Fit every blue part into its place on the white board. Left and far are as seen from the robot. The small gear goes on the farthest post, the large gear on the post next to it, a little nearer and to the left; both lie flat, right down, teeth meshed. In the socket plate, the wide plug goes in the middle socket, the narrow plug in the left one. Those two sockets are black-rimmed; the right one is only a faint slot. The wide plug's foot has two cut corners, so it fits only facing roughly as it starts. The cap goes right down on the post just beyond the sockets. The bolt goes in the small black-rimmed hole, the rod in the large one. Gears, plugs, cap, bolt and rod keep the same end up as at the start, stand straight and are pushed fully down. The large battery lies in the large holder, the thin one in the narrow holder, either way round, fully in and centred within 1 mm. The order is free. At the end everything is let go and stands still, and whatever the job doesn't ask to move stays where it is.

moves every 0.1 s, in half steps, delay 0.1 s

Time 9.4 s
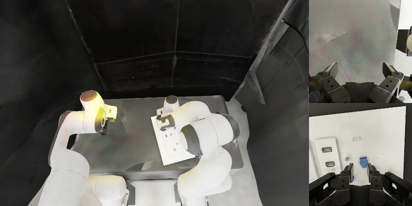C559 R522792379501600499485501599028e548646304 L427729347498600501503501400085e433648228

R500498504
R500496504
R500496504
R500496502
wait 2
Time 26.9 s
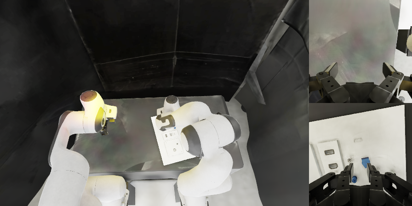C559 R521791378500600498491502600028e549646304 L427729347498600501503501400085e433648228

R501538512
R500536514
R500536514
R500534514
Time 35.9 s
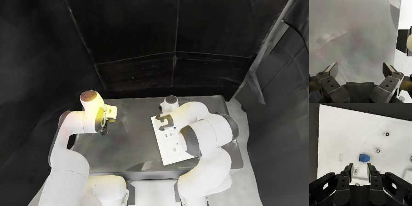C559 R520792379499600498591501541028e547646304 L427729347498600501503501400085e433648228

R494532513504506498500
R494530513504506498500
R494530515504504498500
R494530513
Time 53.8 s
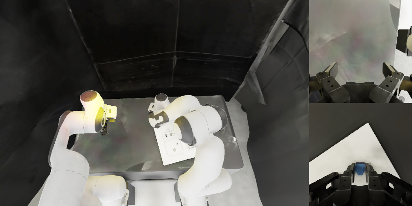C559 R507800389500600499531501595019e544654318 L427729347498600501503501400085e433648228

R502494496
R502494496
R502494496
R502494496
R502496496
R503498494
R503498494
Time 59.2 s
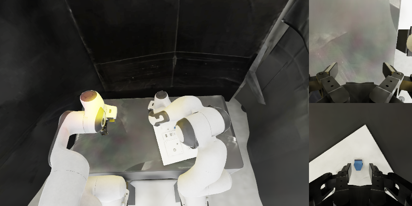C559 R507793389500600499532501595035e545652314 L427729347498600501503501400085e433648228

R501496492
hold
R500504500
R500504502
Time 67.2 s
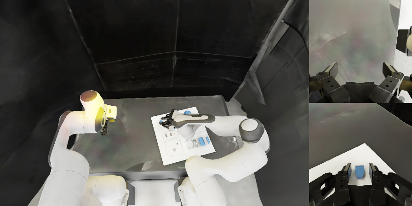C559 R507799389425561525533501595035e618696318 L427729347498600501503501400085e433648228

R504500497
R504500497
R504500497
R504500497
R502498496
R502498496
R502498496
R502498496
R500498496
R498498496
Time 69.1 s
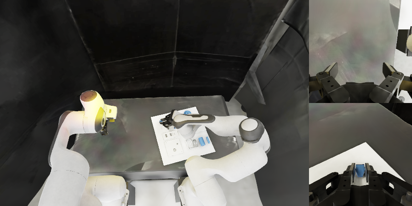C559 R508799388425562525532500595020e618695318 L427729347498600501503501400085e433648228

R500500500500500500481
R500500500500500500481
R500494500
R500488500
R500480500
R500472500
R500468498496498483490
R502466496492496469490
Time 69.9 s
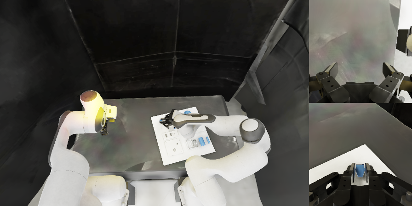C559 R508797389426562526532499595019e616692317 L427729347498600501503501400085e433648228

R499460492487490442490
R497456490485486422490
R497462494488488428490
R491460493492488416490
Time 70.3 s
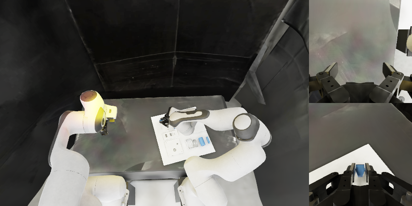C559 R507793386440578516526500597019e597671317 L427729347498600501503501400085e433648228

R489468493493488421490
R492470499496492433490
R487476505497492439490
R487480509500494450490
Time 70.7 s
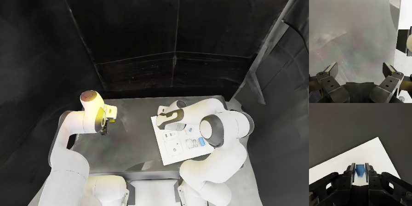C559 R505790383467594510520497598019e565651312 L427729347498600501503501400085e433648228

R484500500495490439490
R488522497490488428490
R488538499488486418490
R489542509488484412490
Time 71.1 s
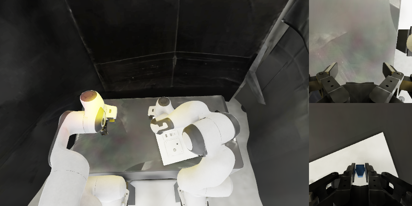C559 R504789379505600505512495599019e547648307 L427729347498600501503501400085e433648228

R486550516488484412490
R489556525486484412490
R491562529486484412490
R492564533489488438490
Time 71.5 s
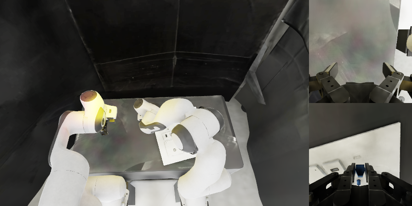C559 R505790377548588500501499600019e537653313 L427729347498600501503501400085e433648228

R490564535496492463490
R494554536500496484490
R504538533503498490490
R505522529505498493490
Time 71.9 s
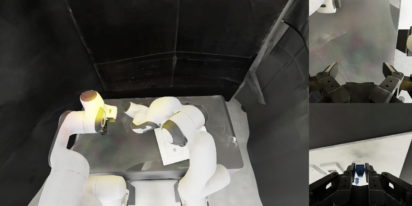C559 R503796379559580498500503600019e530661321 L427729347498600501503501400085e433648228

R501516522505496493490
R498516520505496495490
R496518518505496495490
R496518518505496495490
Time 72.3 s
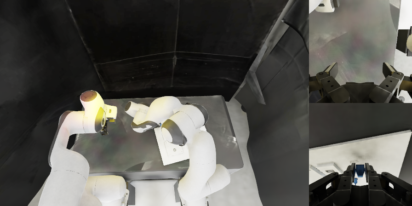C559 R504796379560580498500503600019e530662322 L427729347498600501503501400085e433648228

R496518518505496495490
R496518514503496494490
R497516510
R497512506
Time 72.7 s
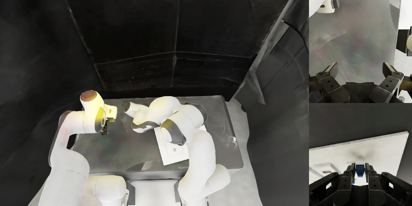C559 R504797381561579500498501600019e529663323 L427729347498600501503501400085e433648228

R498506504
hold
R502494500
R502492498
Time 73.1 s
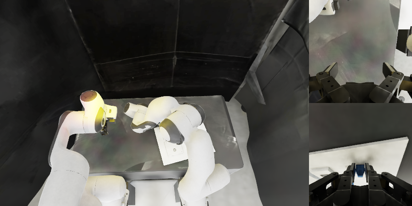C559 R503799382562578500498501600019e528665324 L427729347498600501503501400085e433648228

R502494498
R502494496
R502494496
R502494496
R502494496
R502494496
R502496496
R502496496
R503498494
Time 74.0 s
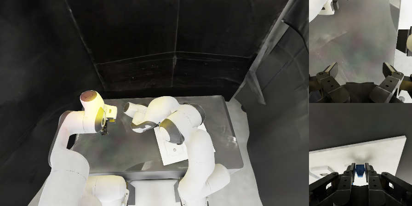C559 R503798382562578501498501600019e528665324 L427729347498600501503501400085e433648228

R503500494
R502502496
hold
hold
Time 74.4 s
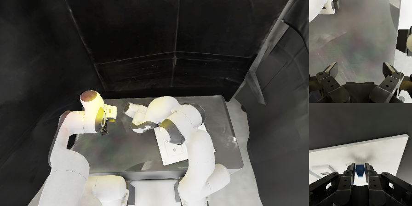C559 R504798381562578500498501600019e528664323 L427729347498600501503501400085e433648228

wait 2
R498504502
R498506502
R498508502
R498510502
R498510502
R498512502
R498512502
R498512502
R498512502
R498512502
R498512502
R498510504
R500510504
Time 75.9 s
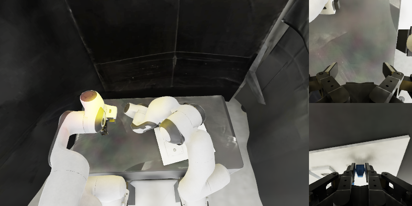C559 R503799381562579500498501600019e528664324 L427729347498600501503501400085e433648228

R500508504
R500504504
R499502506
R499502506
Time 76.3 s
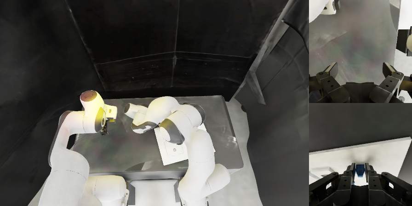C559 R503799381562579500498502600019e528665324 L427729347498600501503501400085e433648228

R498500502500502500518
R498500500500500502518
R498500498500500500518
R498500498500500500511
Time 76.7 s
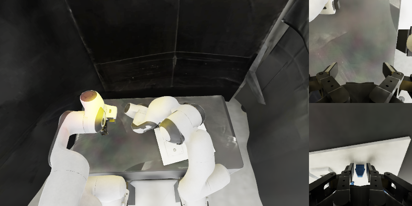C559 R504800381562579500498501600032e528665324 L427729347498600501503501400085e433648228

R497496496
R496492498
R494486497
R494482497
R492478497
R492472497
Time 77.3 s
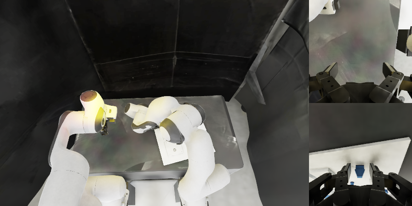C559 R503800382561579500498501600037e528665324 L427729347498600501503501400085e433648228

R493468495
R493464493
R495462489
R497458488
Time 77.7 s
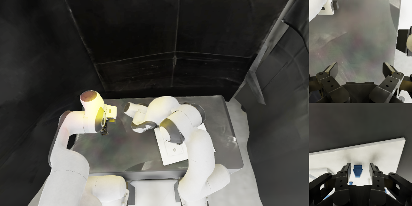C559 R502799383561579501498501600037e528665324 L427729347498600501503501400085e433648228

R498456486
R498454486
R498454486
R498456484
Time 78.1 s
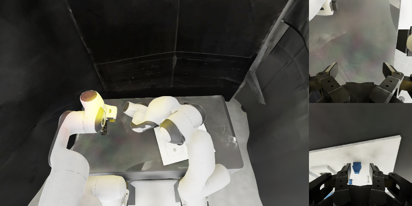C559 R502796383561579502497499600037e528664323 L427729347498600501503501400085e433648228

R498456484500516504500
R498456482505532511500
R503456478512558520500
R505456478519576526500
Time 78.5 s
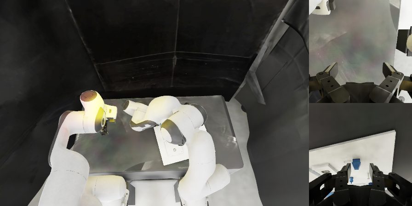C559 R502793383559581498509496600037e530662322 L427729347498600501503501400085e433648228

R509464479524584531500
R513474477526588533500
R515484472526590533500
R516490468526590533500
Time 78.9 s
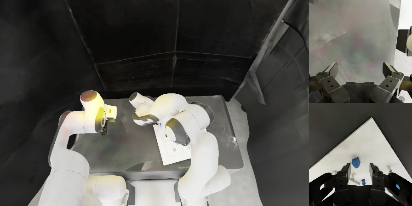C559 R503791385545589490545487588037e535659321 L427729347498600501503501400085e433648228

R514490467526592533491
R514490467526592533491
R512488469528592534491
R512486469528590532500
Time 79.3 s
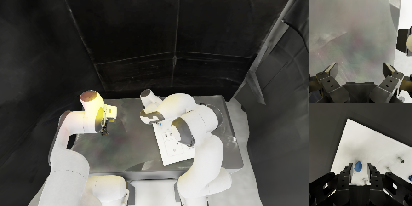C559 R504793385520597488585489551028e541655317 L427729347498600501503501400085e433648228

R509484471528590532500
R509482471526590531500
R509482471517566522500
R511482471511540511500
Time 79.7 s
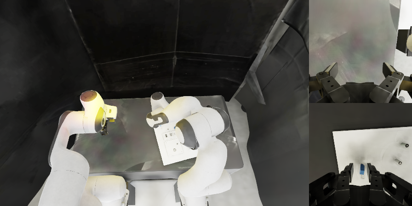C559 R505794384502600498599499510028e544651313 L427729347498600501503501400085e433648228

R509480475503520504500
R502480480502510502500
R500480484500506502500
R500482484500506502500
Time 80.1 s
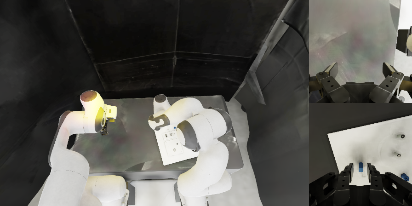C559 R506794383501600499600500504028e545650311 L427729347498600501503501400085e433648228

R500484484
R500488486
R499492488
R497498494
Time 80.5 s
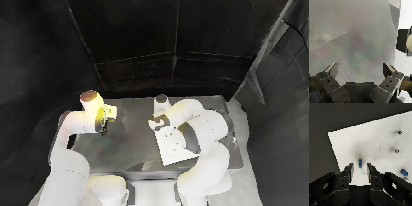C559 R506792382500600500600500501028e545649309 L427729347498600501503501400085e433648228

hold
R500504502
R502504504
R502504504
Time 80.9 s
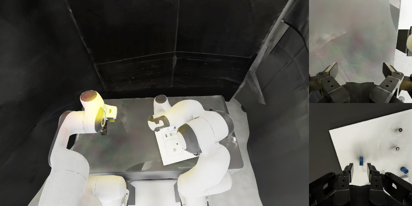C559 R506791381500600500600500501028e545648307 L427729347498600501503501400085e433648228

R500504504
R500504504
R498504502
R498504502
R498504502
R498504504
R500504504
R500504504
R500504504
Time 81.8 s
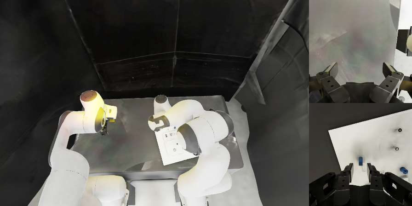C559 R506791381500600500600500502028e545648308 L427729347498600501503501400085e433648228

R500502504
hold
hold
hold
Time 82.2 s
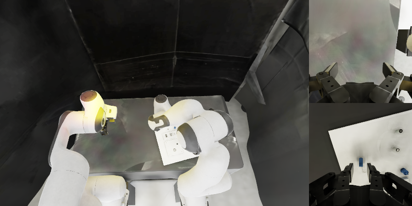C559 R506792381500600499600500502028e545649308 L427729347498600501503501400085e433648228

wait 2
R502508500
R502514500
R502516500
R502518502
R500520504
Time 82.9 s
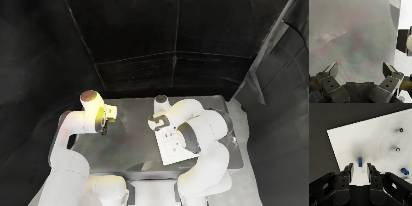C559 R506793381500600498600500501028e545649309 L427729347498600501503501400085e433648228

R499522506
R497520508
R497520508
R497518508
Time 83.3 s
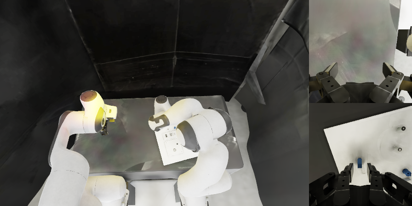C559 R506796380500600497600500501028e545650311 L427729347498600501503501400085e433648228

R497512508506498501500
R497508508506498501500
R497504508506496501500
R499502508506496499500
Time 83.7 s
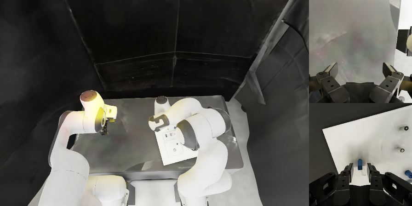C559 R506797381499600497600501501028e545651312 L427729347498600501503501400085e433648228

R499502508506498499500
R499502506506498499500
R500502504
hold
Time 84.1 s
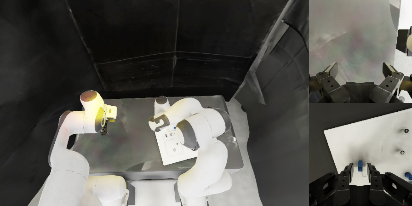C559 R506797382499600499600501503028e545651313 L427729347498600501503501400085e433648228

hold
hold
hold
hold
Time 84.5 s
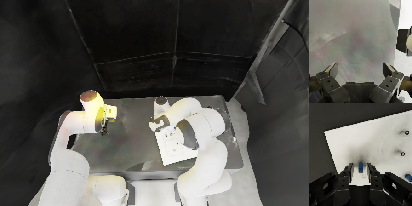C559 R506798382499600500600501503028e544651313 L427729347498600501503501400085e433648228

hold
hold
hold
hold
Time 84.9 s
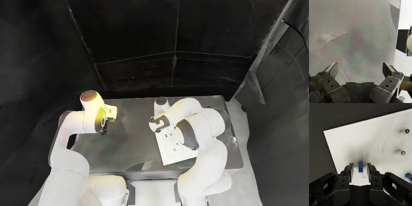C559 R506798381500600500600500502028e544651313 L427729347498600501503501400085e433648228

hold
R500498500500500500472
R500500500500500500472
R500500500500500500473
R500500500500500500488
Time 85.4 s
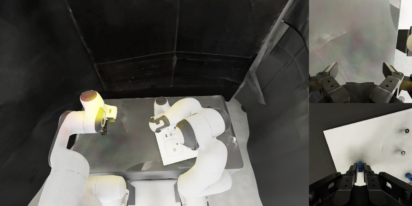C559 R506798381500600500600500502011e544651313 L427729347498600501503501400085e433648228

R500488500500500500491
R500478500500500500491
R500464496500496500491
R503450492500492500491
R517450462498484500491
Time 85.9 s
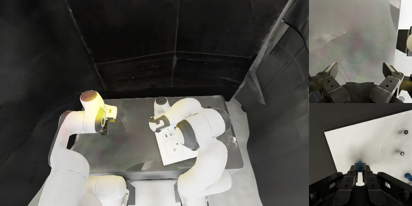C559 R506796382499600501600500502009e545650311 L427729347498600501503501400085e433648228

R530456433496478500491
R535466426496480502491
R542476414496482502491
R542482418496484503491
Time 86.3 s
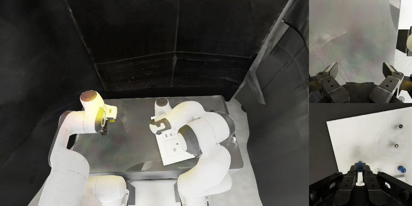C559 R509792375501600500599499511009e546646304 L427729347498600501503501400085e433648228

R537486424498484504491
R529488439498486504491
R526492449500486504491
R521496458500486504491
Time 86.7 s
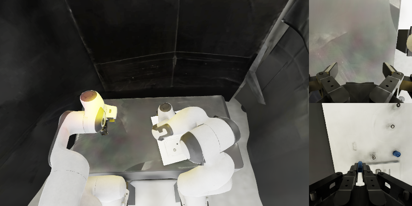C559 R514792365501600500599499517009e547644297 L427729347498600501503501400085e433648228

R518500466500486504491
R516500470500488504491
R513500475500490504491
R510498481500492504491
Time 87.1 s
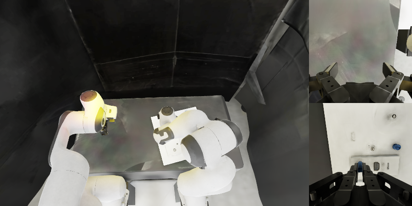C559 R515793361501600500598499522009e547643295 L427729347498600501503501400085e433648228

R510500487500494504491
R507504493
R504508497
R504506498
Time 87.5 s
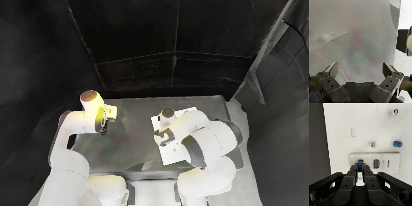C559 R516794359501600500597499523009e547643295 L427729347498600501503501400085e433648228

R504504498
R504504500
R504504500
R502504500
R502504500
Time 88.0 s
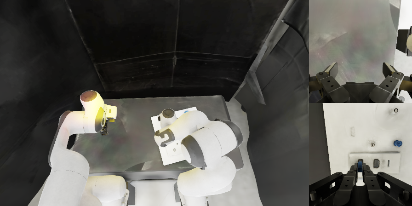C559 R516794359500600501597499523009e547643295 L427729347498600501503501400085e433648228

hold
hold
hold
R496502500
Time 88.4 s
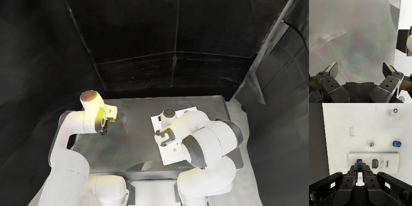C559 R517794359500600500597500525009e548643295 L427729347498600501503501400085e433648228

R496502500
hold
hold
hold
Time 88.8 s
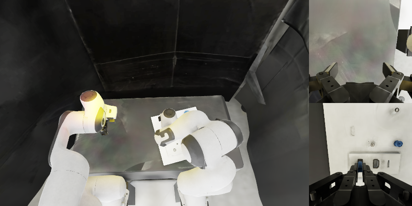C559 R517794359499600500597501525009e548643295 L427729347498600501503501400085e433648228

hold
R500506502
R500512502
R500514502
R502512502
R502506502
R503504504
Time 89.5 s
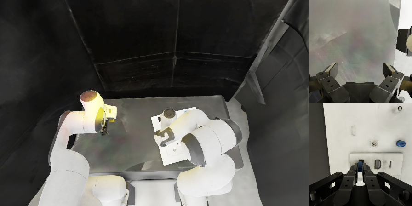C559 R516796359498600500597502525009e548643296 L427729347498600501503501400085e433648228

R503504504
R503504504
R503504504
R504504502
R502504502
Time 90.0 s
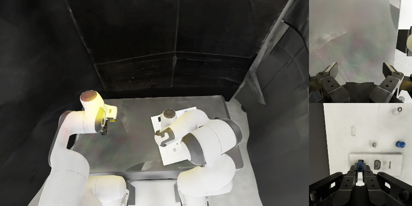C559 R516796359499600500597501526009e548643297 L427729347498600501503501400085e433648228

hold
hold
hold
R498494502
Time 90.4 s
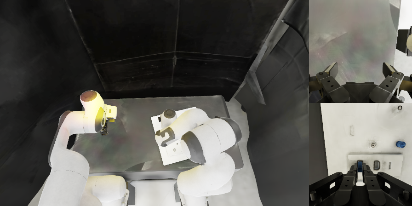C559 R517797359499600499597501525009e548644298 L427729347498600501503501400085e433648228

R500492500
R500492500
R500492500
R500492500
R500492500
R500492500
R500492500
R500492500
R500492500
R500492500
R498494500
